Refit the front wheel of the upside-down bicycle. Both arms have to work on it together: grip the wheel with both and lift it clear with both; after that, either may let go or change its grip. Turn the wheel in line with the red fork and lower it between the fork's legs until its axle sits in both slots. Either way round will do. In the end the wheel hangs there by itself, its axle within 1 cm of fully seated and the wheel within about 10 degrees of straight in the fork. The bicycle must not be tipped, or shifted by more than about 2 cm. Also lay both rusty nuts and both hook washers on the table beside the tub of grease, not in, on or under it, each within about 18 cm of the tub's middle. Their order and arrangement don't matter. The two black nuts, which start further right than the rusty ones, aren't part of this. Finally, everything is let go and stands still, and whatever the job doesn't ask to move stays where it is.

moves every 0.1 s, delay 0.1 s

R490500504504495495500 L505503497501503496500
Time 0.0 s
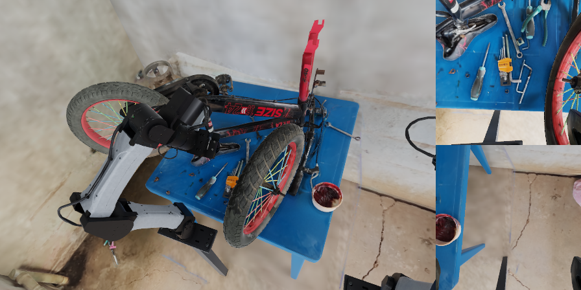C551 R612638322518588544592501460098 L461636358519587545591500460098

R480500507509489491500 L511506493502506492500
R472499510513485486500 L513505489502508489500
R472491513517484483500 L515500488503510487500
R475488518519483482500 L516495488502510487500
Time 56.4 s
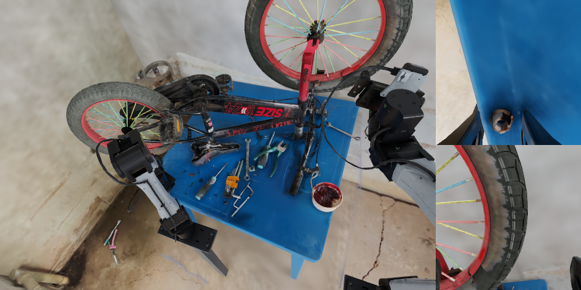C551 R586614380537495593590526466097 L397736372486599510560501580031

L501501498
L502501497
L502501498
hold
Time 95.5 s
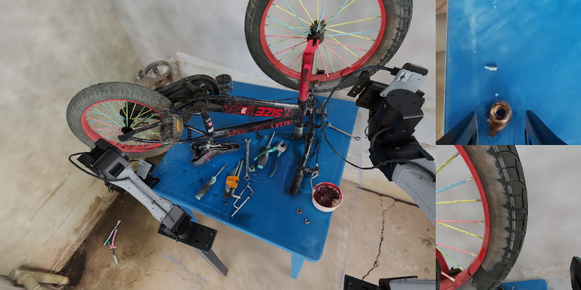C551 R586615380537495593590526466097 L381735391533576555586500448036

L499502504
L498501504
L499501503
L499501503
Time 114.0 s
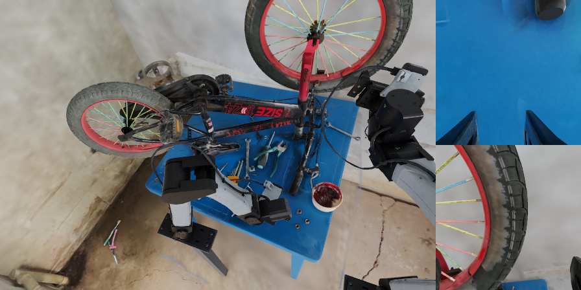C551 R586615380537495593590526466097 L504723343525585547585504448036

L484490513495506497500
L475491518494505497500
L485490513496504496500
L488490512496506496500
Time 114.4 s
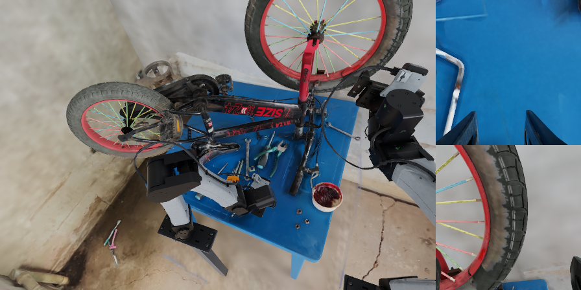C551 R586615380537495593590526466097 L493723349522588542586503449036

L486492513496506496500
L476493518496505496500
L485492514497505496500
L487493512498507495500
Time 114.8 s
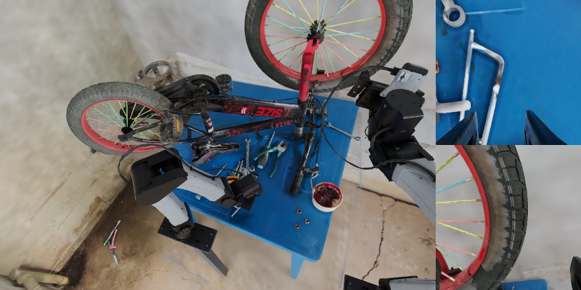C551 R586615380537495593590526466097 L483723354521590539586502449036

L485494513498508495500
L475495517498506496500
L486493514500506495500
L488493513501508495500
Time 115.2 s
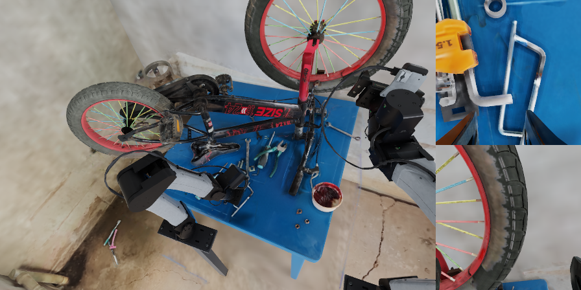C551 R586615380537495593590526466097 L473724359521591536586501449036

L483494514501508495500
L475494519501507495500
L486493515502508495500
L487493514502510495500
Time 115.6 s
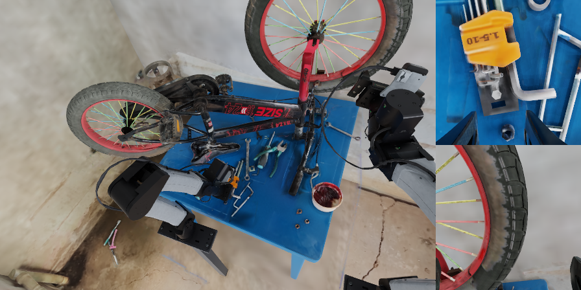C551 R586615380537495593590526466097 L462724364520592535587500451036

L483494514502510495500
L473494518503508495500
L484493513503509496500
L485493512504511496500
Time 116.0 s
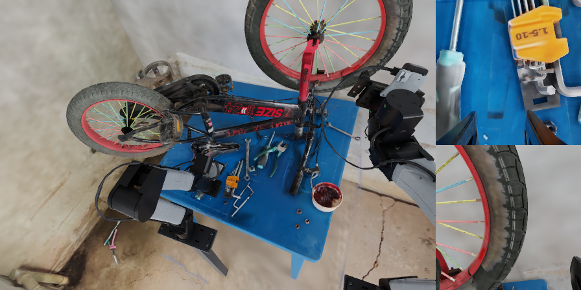C551 R586615380537495593590526466097 L452725368520592534587499451036

L482493513504511495500
L471493517505508495500
L483493514505509496500
L484491516506511496500
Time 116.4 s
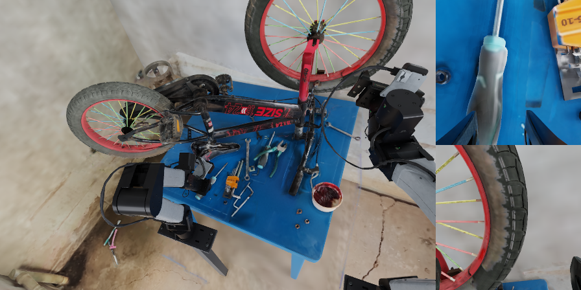C551 R586615380537495593590526466097 L441726370521592533587498451036

L481488520507511495500
L469488523508508495500
L480488520508509496500
L481489518508510496500
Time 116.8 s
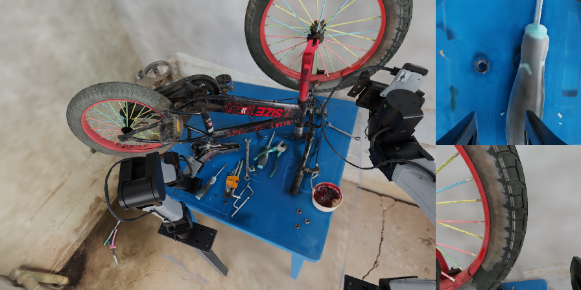C551 R586615380537495593590526466097 L431726374523591534586497450036

L478488517509510495500
L467488519509507495500
L477488518509508496500
L478488517510509496500
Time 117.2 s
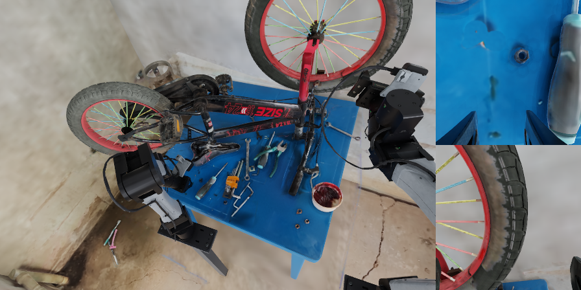C551 R586615380537495593590526466097 L421725377525590536586497448036

L475488515510508495500
L466488516510506495500
L475488516509506496500
L477488515510507496500
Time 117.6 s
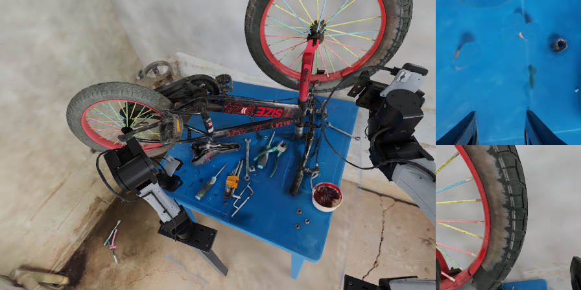C551 R586615380537495593590526466097 L409725380526588539585498447036

L474490514510507495500
L465491514510505494500
L474490513510505496500
L476492513511505496500
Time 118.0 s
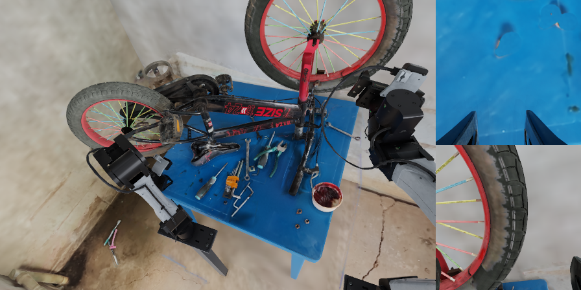C551 R586615380537495593590526466097 L398725382529586542584499446036

L475495512511505495500
L468498514511504494500
L473495513510504495500
L482496513510504496500
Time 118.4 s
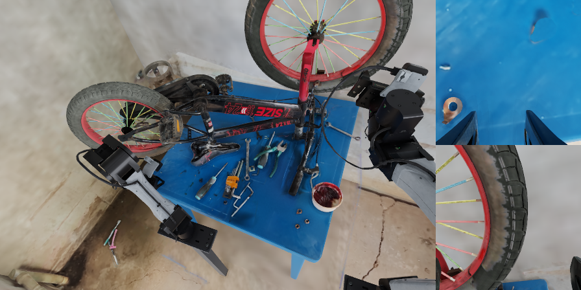C551 R586615380537495593590526466097 L388727384531584545583499444036

L488498512509504495500
L489501511509503495500
L489500510508502496500
L490497510508502496500
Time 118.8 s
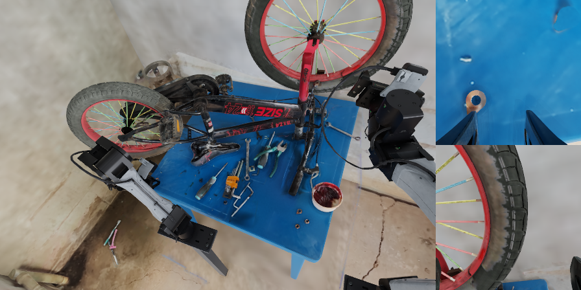C551 R586615380537495593590526466097 L383731385534582546582499443036

L492495511508502497500
L492495511508501497500
L494495509508501496500
L493495509508501496500
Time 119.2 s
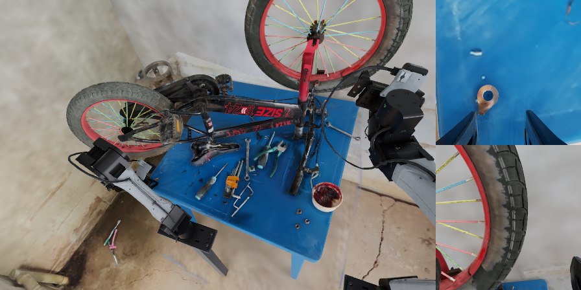C551 R586615380537495593590526466097 L381733386534581547581499442036

L493495510507501497500
L496493509507501497500
L499491508507500497500
L500490508506500496500
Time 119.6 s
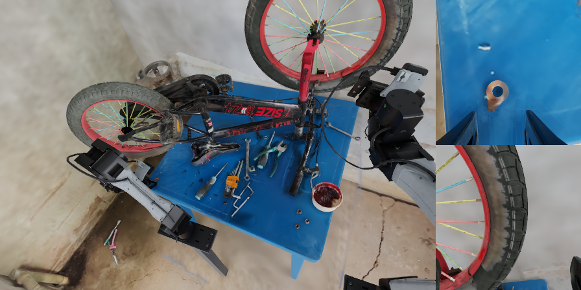C551 R586615380537495593590526466097 L379734387535581548581500441036

L500491508506500496500
L500491508506500496500
L500491507506500497500
L501492506505500497500
L501494504504500498500
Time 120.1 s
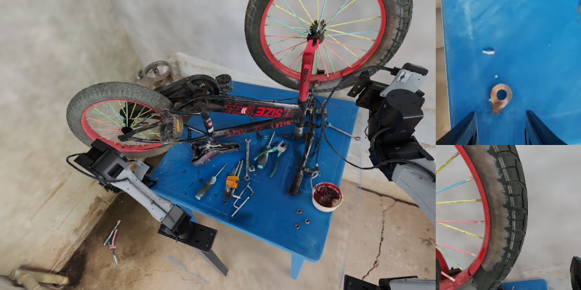C551 R586615380537495593590526466097 L379733388536578551581500442036

L501495503
L500497502
hold
hold
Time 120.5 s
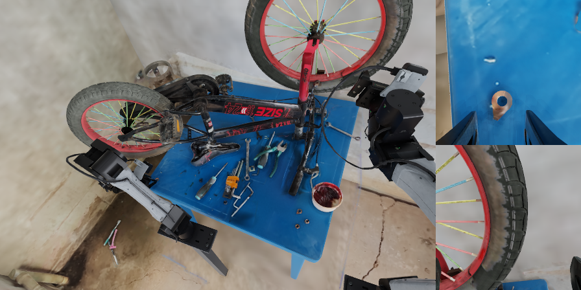C551 R586615380537495593590526466097 L379732389537576552581500442036

hold
L501503504
L503506507
L505508509
L504508507
L506511506
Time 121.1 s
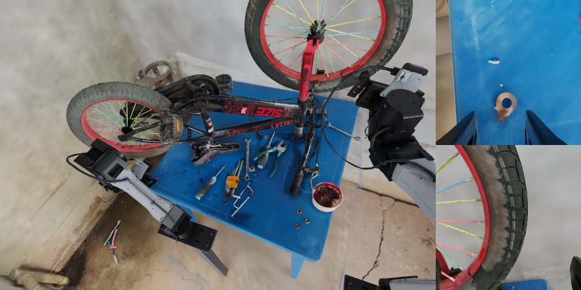C551 R586615380537495593590526466097 L379732390536576553581502442036

L506513504
L506513503
L506512502
L506511502
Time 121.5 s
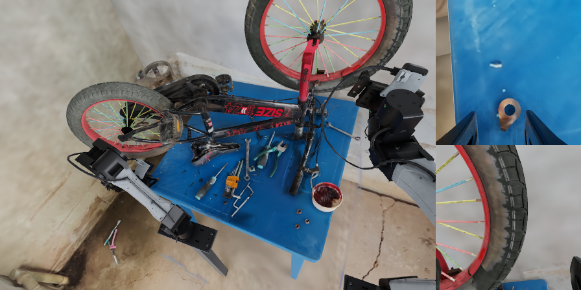C551 R586615380537495593590526466097 L379734391536576553581502442036

L506511502
L507512502
L507510501
L507509500
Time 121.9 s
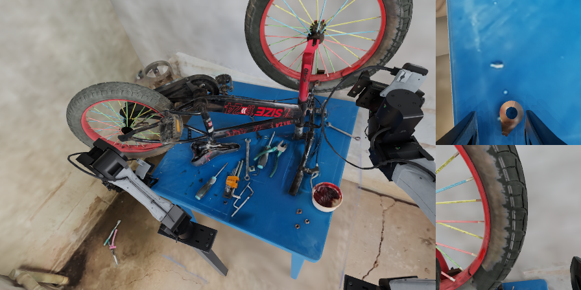C551 R586615380537495593590526466097 L379735392536576554581502442036

L506507500
L507507499
L507507499
L507507499
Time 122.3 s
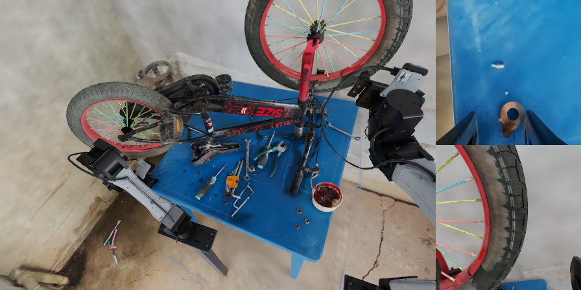C551 R586615380537495593590526466097 L379735392536576554582503442036

L506506499
L503504500
hold
hold
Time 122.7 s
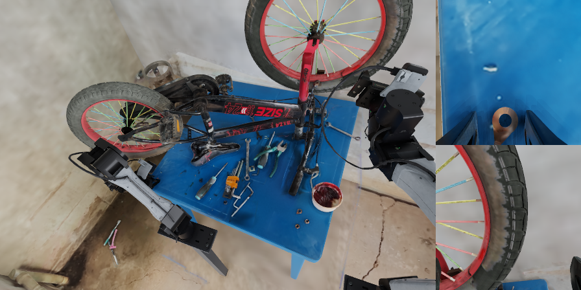C551 R586615380537495593590526466097 L381737392537576553582501442036

L500502499
L500502499
L500502499
L500502499
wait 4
L500501499
hold
hold
L500501499499500500474
L500501499499500500474
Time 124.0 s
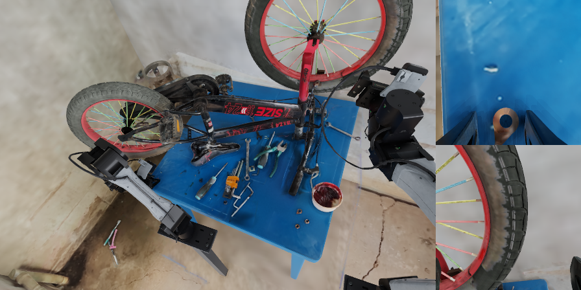C551 R586615380537495593590526466097 L381737392537576553582501442024

L499501499499500500485
L499501498499500500493
L500501498499500500493
L499501498499500500493
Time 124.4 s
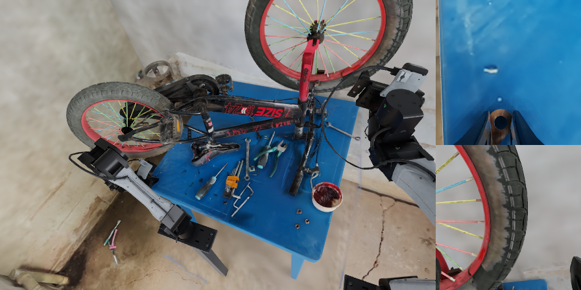C551 R586615380537495593590526466097 L381737392537576553582501442017

L493485489
L486469479
L488470481
L488471489
L492475501504501502490
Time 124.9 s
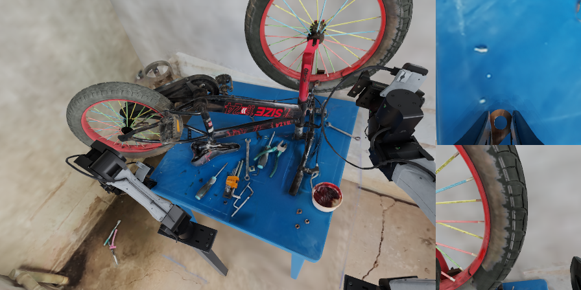C551 R586615380537495593590526466097 L379735386538578550582496443017

L494478505505501502490
L493478506505501503490
L492478507506500503490
L492480508506500503490
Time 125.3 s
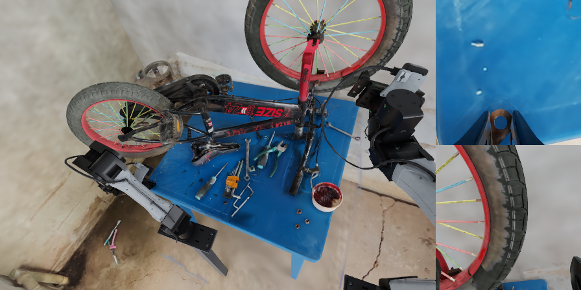C551 R586615380537495593590526466097 L379733385538578549581497442017

L494486507505500501490
L499493505503500499490
L502498502
L502500500
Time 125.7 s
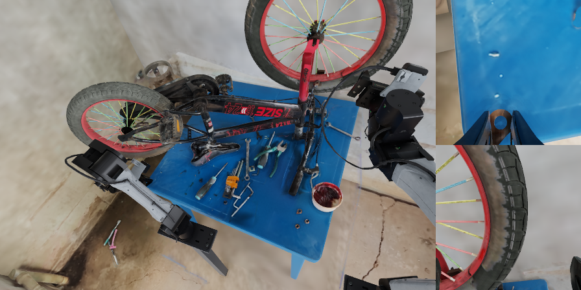C551 R586615380537495593590526466097 L377729387537577552581501441017

hold
hold
hold
L500502499
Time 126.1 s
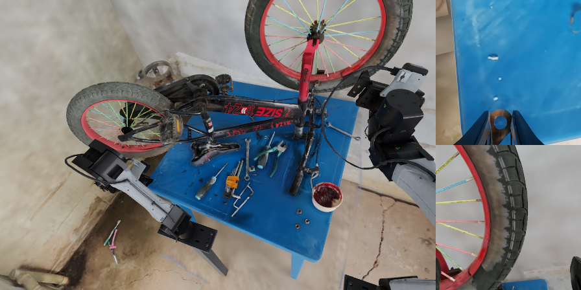C551 R586615380537495593590526466097 L378729387537576552581500441017

L500502499
L500502499
L500502499
L500502499
L500502499
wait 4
L500502500500500500504
L514495499498500501500
L527488498497500501490
L537480497496500502490
L525478502498500505490
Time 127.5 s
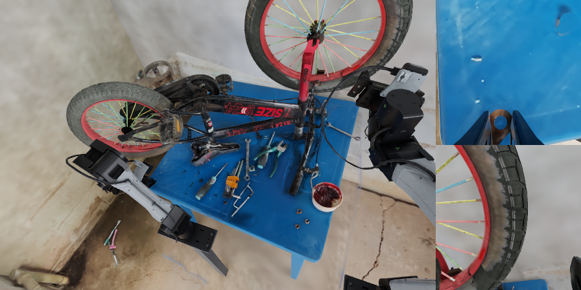C551 R586615380537495593590526466097 L386727385540577550581496441017

L523482503498499506490
L528489500496498505490
L537492497494498504490
L528492500496498505490
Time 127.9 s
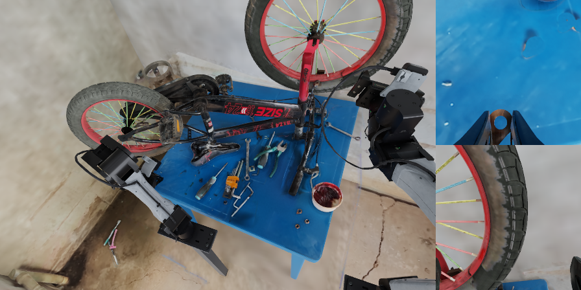C551 R586615380537495593590526466097 L397723384539579547580496440017

L525493501497497506490
L527495500497497506490
L534496497496497506490
L526496500497497505490
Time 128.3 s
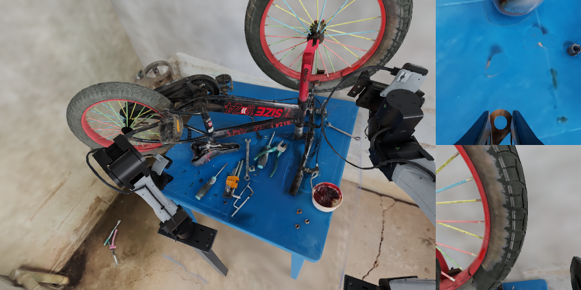C551 R586615380537495593590526466097 L409721382538582543579495439017

L524498500498496505490
L525500501498495505490
L533501498497496506490
L525499501499496505490
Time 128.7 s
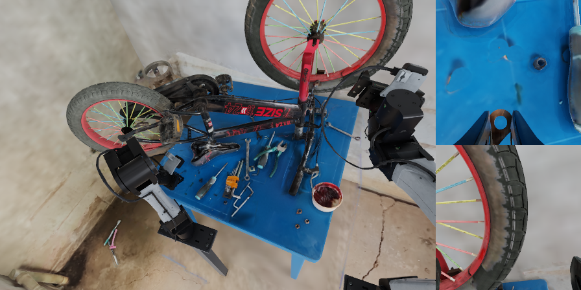C551 R586615380537495593590526466097 L421722380537584539579494439017

L522499502500494505490
L525500501500494505490
L533500499500495506490
L524499502501495505490
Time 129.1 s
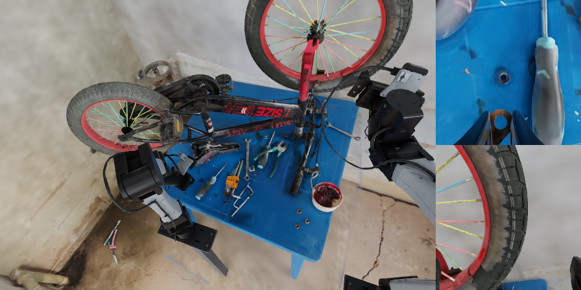C551 R586615380537495593590526466097 L433722377536586536578493438017

L521499504501492505490
L524500503501492504490
L533500500502493504504
L523498503503493504500
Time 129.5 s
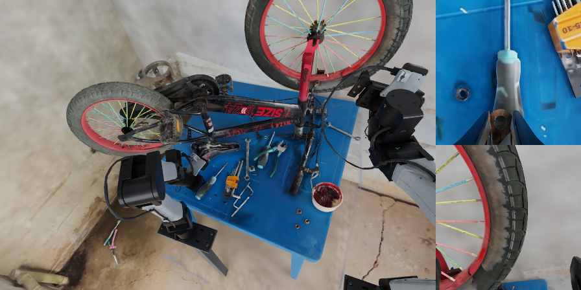C551 R586615380537495593590526466097 L444724373534588532577493437017

L522497504504491503490
L525496505505490503490
L534497501505492503490
L525496504505491502490
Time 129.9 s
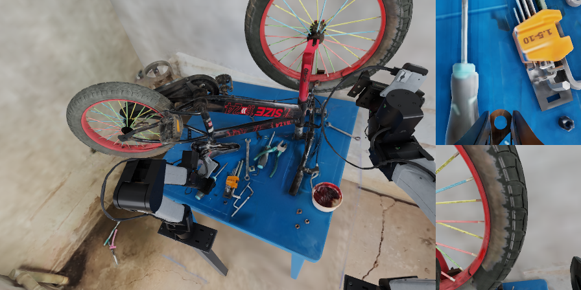C551 R586615380537495593590526466097 L455725369532590530577494437017

L524494505506489501490
L527494503507489500490
L536494499507492500490
L527494503507491499490
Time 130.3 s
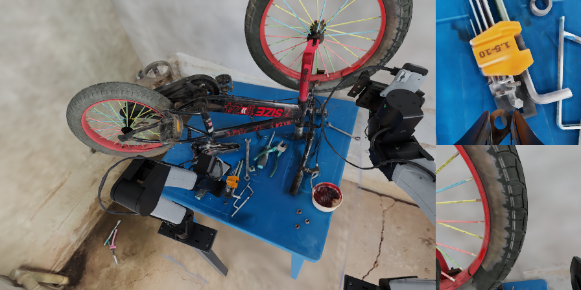C551 R586615380537495593590526466097 L466724365531590530577495437017

L526494503507489499490
L532491504509489498490
L541488501510491497490
L534487507510491496490
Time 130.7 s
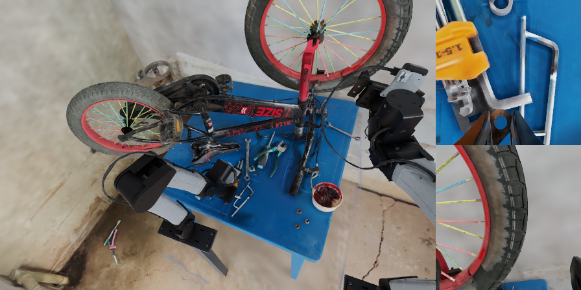C551 R586615380537495593590526466097 L475726359529591530578496437017

L533487507510489495490
L535488503510490495490
L543489497510491495490
L536488501509492495490
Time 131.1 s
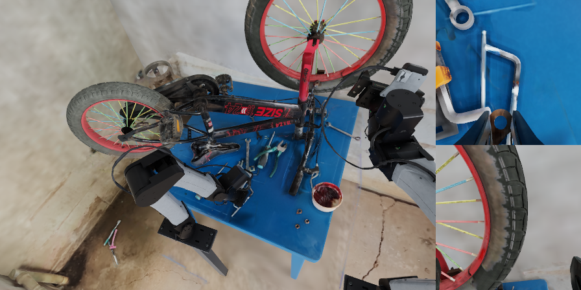C551 R586615380537495593590526466097 L485725355529590534579498439017

L535489501510490494490
L535490498510490494490
L540492492510492495490
L534491496509492495504
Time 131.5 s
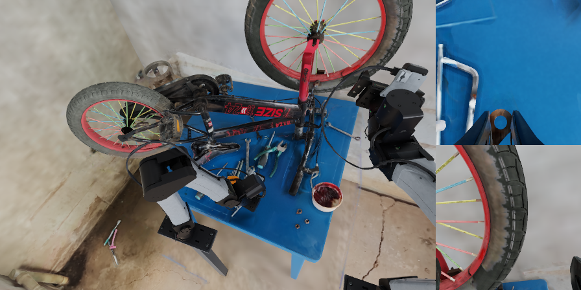C551 R586615380537495593590526466097 L496725350530588538580499440017

L533492497510491494490
L532496494510491495493
L537499489510493496493
L531496493509493495493
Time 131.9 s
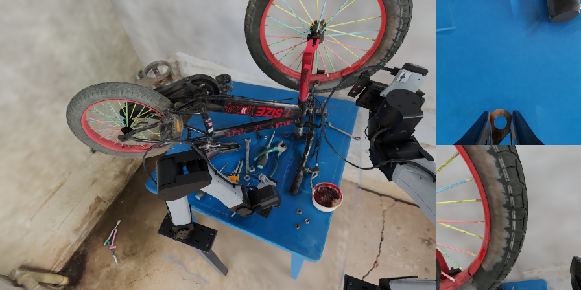C551 R586615380537495593590526466097 L506726344530586541581499442017

L530497495509493495490
L531501493510493495490
L534505489510494496490
L529503491509494495490
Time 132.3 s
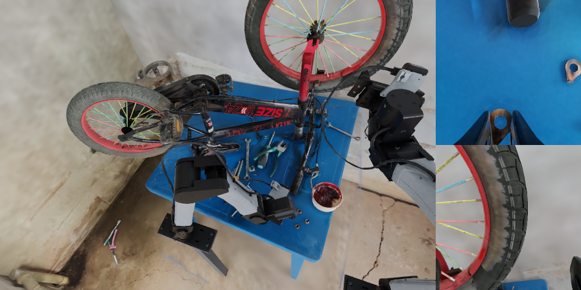C551 R586615380537495593590526466097 L517729339531584545582500443017

L522504497509494495490
L517505501509494495490
L515508501508495496490
L515505500507496495490
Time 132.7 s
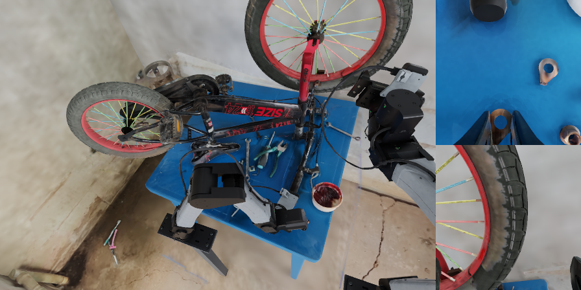C551 R586615380537495593590526466097 L521733336530582548583502445017

L516501500507496494490
L516498501507497494490
L515498501507497494490
L514498502507497494490
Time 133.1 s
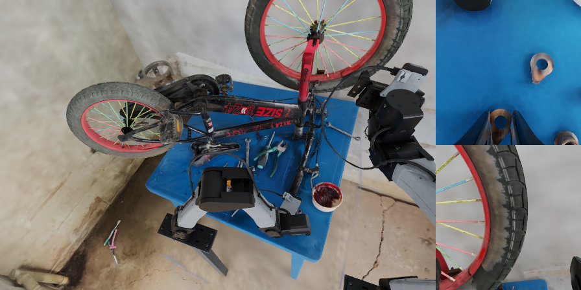C551 R586615380537495593590526466097 L524736335530582549584502445017

L513499502507497495490
L512501501506497495490
L509501500505498496490
L505501500504498497490
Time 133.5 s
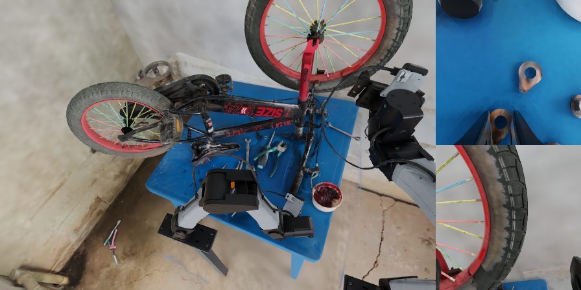C551 R586615380537495593590526466097 L526736335532579552585501447017

L503501500504499498504
L503501500504499498490
L503501500504499498493
L503501500503499498493
